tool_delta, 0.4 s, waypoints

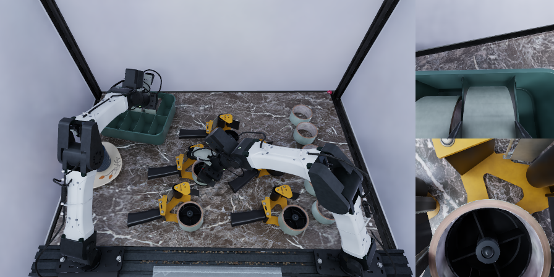R -28 801 415, -53 83 17, 38 5 92, 87. L -255 768 730, 14 76 64, 98 0 -21, 47. Camera 860, -2 82 57, 100 2 0

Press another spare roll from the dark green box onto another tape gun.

R489500517499497501481 L500500500500500500484
